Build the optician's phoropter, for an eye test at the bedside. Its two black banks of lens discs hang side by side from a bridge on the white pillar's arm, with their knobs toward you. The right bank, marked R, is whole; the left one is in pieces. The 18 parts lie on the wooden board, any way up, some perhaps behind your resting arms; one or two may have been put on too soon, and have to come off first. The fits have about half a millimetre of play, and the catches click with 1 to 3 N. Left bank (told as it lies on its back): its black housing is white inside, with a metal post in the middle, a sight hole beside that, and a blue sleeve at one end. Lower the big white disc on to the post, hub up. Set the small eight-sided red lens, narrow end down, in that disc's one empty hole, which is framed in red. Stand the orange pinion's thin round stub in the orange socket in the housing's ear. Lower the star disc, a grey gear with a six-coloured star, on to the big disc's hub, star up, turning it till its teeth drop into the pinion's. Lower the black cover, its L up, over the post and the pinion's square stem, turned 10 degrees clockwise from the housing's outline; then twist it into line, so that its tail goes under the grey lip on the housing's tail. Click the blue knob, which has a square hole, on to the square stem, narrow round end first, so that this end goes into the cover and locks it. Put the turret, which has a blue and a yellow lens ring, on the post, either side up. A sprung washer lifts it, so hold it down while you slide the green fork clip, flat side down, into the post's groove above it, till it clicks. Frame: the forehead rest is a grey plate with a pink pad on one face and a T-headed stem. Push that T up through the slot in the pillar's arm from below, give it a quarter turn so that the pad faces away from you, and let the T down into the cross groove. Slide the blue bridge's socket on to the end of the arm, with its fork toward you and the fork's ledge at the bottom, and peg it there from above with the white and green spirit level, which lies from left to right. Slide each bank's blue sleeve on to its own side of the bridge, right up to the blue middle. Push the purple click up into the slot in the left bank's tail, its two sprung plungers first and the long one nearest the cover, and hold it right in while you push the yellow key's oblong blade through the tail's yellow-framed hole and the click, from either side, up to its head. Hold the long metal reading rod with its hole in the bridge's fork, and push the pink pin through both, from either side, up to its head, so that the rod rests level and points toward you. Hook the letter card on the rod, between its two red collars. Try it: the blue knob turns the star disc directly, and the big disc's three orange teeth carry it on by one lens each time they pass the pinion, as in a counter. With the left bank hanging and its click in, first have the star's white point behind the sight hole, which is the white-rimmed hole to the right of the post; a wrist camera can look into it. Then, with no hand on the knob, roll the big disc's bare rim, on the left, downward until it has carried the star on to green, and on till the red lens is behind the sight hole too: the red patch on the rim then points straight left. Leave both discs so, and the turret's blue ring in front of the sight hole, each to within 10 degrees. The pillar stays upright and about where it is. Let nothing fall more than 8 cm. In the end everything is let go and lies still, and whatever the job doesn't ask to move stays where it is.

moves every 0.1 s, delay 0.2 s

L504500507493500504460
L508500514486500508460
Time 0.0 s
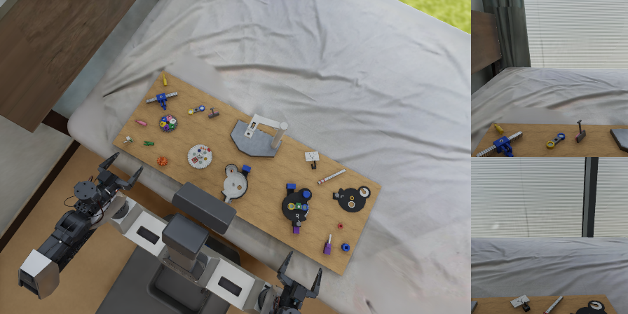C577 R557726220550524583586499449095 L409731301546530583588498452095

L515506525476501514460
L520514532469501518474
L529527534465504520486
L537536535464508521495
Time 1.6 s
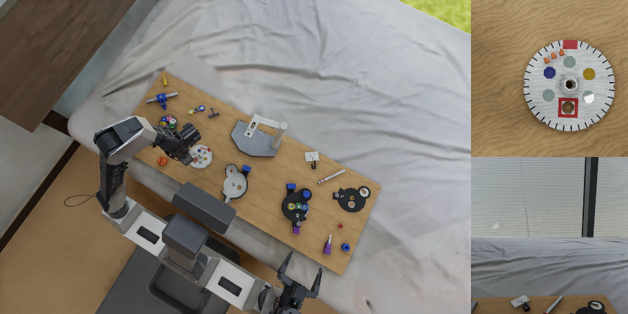C577 R557726220550524583586499449095 L448776315504600505565501424036

L501502498
hold
hold
hold
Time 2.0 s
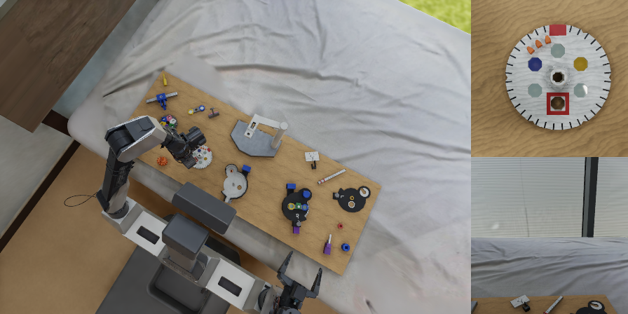C577 R557726220550524583586499449095 L449782313499600500561501421036

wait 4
L505505505
L511509509
L517517513
L518521514
L511517508
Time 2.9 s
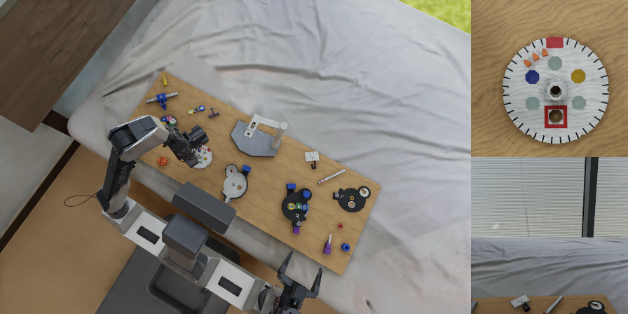C577 R557726220550524583586499449095 L453783315501600501560500420036

L507517506499499501500
L507516506
L507516507
L504512504
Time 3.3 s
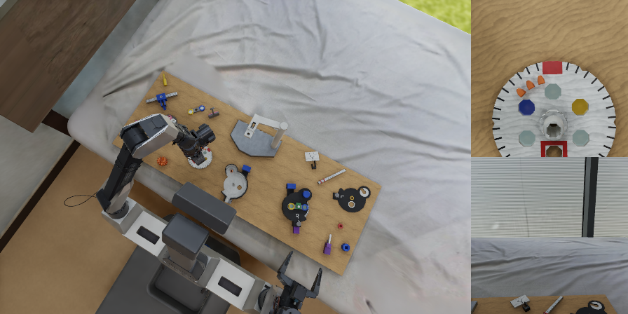C577 R557726220550524583586499449095 L458788318501600501560501420036

L501511503
L501511503
L500511502
L500510502
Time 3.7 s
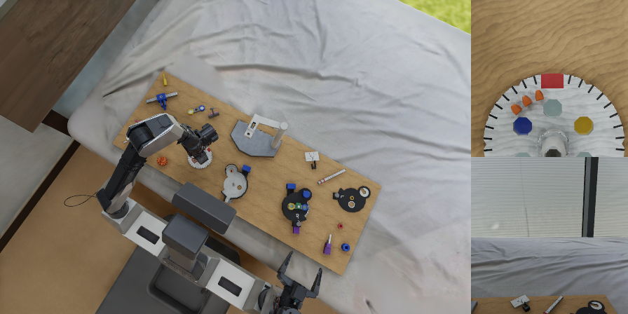C577 R557726220550524583586499449095 L460792320500600501560501420036

L499509501
L498510500
L497509500
L496506499499499501464
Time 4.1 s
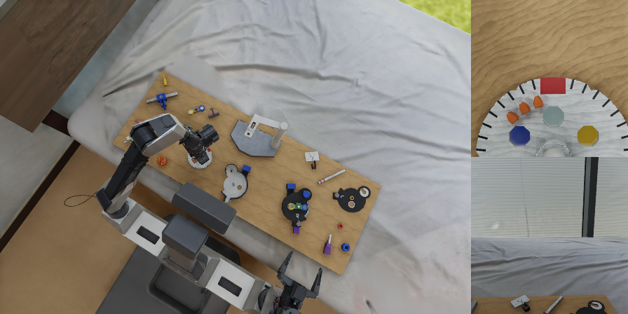C577 R557726220550524583586499449095 L461795320500600501560501420036

L497504499499499501464
L498502500499500500478
L498502500499500500484
L498502500499499500484
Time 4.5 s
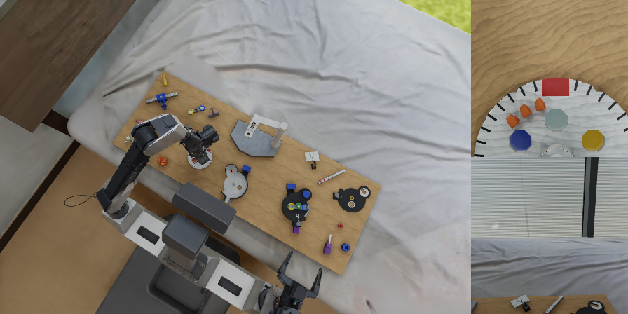C577 R557726220550524583586499449095 L461797320501600501560501420016

L498502499499499501484
L498502500
L498502500
L498502499
L498502500
L499502500
L499502500
L498502500
L498502500
L500494500
L501485500501500500490
L504475497
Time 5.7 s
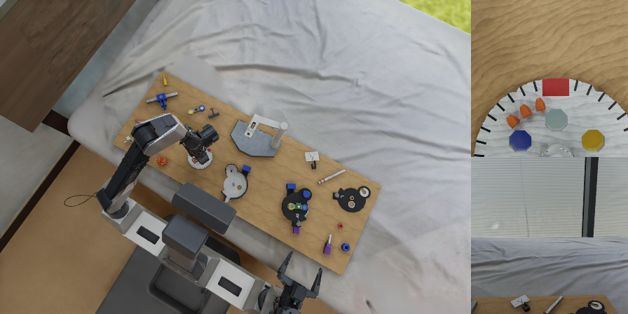C577 R557726220550524583586499449095 L461797320501600501561500420016

L509467496
L518466485501502498490
L526468477501503497490
L533474464501506497490
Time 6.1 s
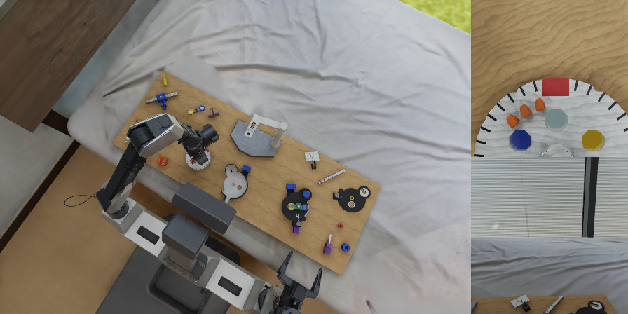C577 R557726220550524583586499449095 L460790318498600499562501421016

L537478456501507498490
L540480450500507498490
L541481449500507498490
L538484450500507499490
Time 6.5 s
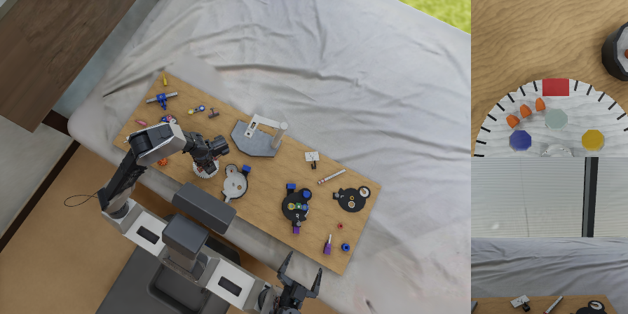C577 R557726220550524583586499449095 L469783308499600500560501420016

L536485451500507499490
L529487459501506499490
L524489466501506498490
L514493480500504499490
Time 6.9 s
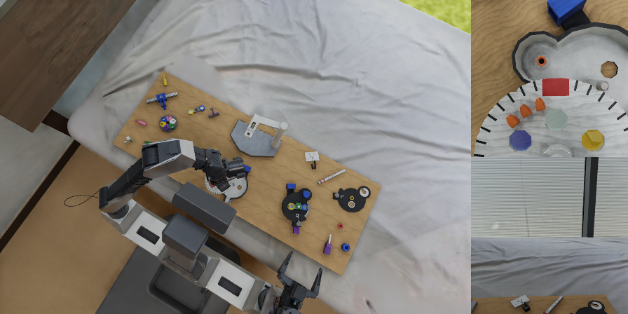C577 R557726220550524583586499449095 L483777290499600500555500417016

L507496491
L502497498
L501496500
L501496500
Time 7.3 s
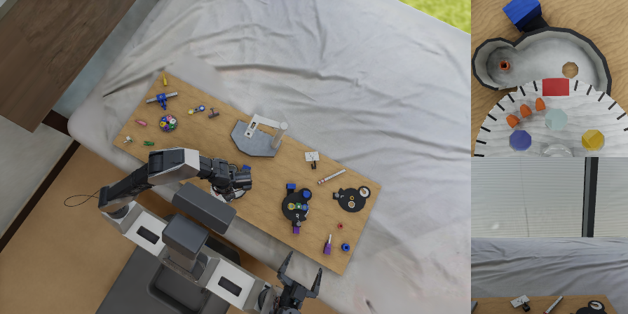C577 R557726220550524583586499449095 L489775282500600500550500414016

L501496500
L501497500
L501497500
L501497500
L501498500
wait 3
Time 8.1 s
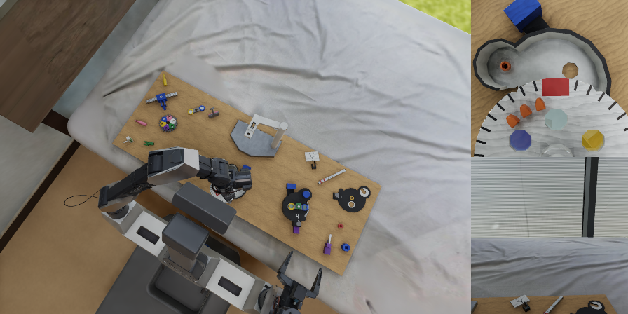C577 R557726220550524583586499449095 L489774282500600500551500414016

L507503505
L513506510
L517511512500500499490
L513515511
L511514509
L506510505
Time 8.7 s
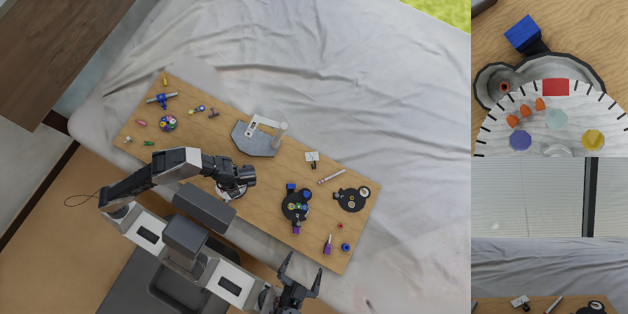C577 R557726220550524583586499449095 L495775285503600501551500414016

L504510503
L503511502
L504511502
L503511502
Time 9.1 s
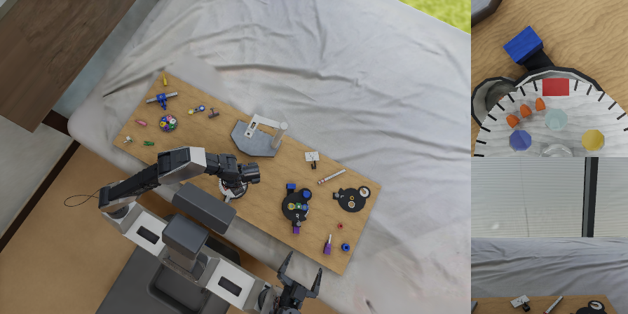C577 R557726220550524583586499449095 L498777287502600501551500414016

L501508502
L499509501
L498510500
L498509499
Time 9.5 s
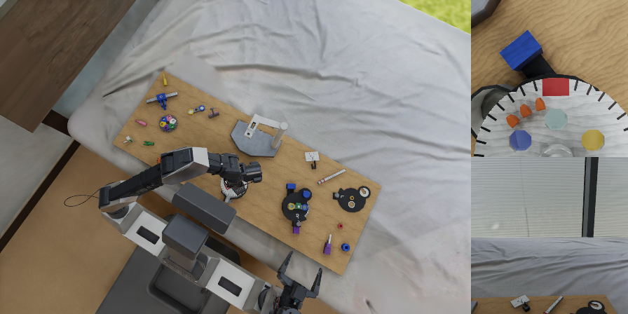C577 R557726220550524583586499449095 L499780288502600501551500414016

L497507499
L498505499
L498504499
L498504499
